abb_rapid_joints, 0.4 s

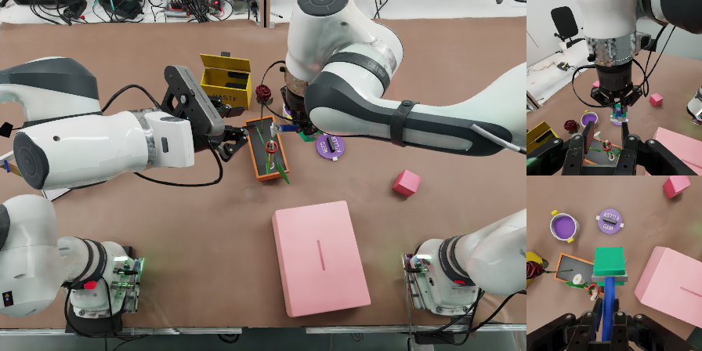R joints 32 -3 24 -109 1 107 115, 295 -64 372, 0 0 -100, -84 -54 0, 16. L joints -77 -41 11 -148 44 158 -38, 228 58 512, 47 -67 -57, -84 -53 -7, 38. Camera -77 22 1045, 34 0 -94, -1 -100 0
T_ROB_R: MoveAbsJ [32.3,-3.4,23.7,-109.1,1.1,106.9,114.9], vmax, fine, tool0;
T_ROB_R: g_MoveTo 15.6;
T_ROB_L: MoveAbsJ [-77.3,-40.7,11.2,-148.0,43.7,158.5,-38.4], vmax, fine, tool0;
T_ROB_L: g_MoveTo 38.2;

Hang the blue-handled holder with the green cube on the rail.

T_ROB_R: g_MoveTo 0.0;
T_ROB_L: MoveAbsJ [-85.0,-35.6,17.1,-146.1,37.0,153.5,-36.1], vmax, fine, tool0;
